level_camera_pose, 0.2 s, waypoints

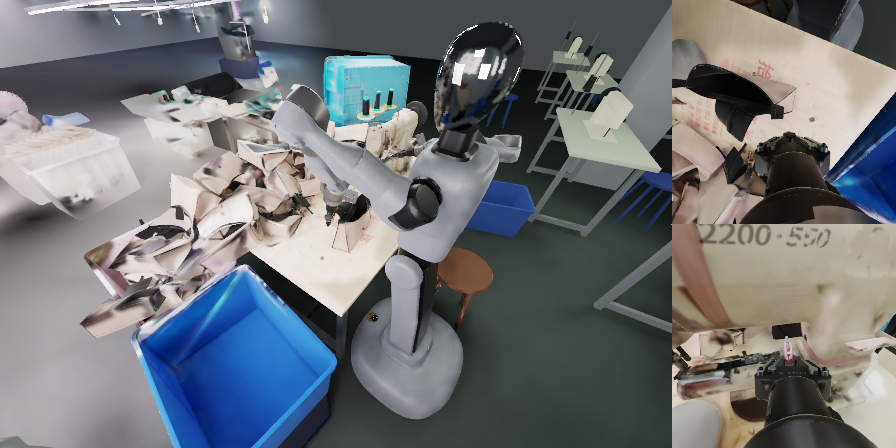R 367 775 1510, -56 50 66, 77 1 64, 19. L -26 777 855, -12 97 23, -24 19 -95, 0. Camera 928, 1 67 74, 100 -1 0
R592694628444550566577501564019 L493694464488597523476519405000

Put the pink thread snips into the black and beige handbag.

R592694628444550566577501564000 L491700459489598515485514402040
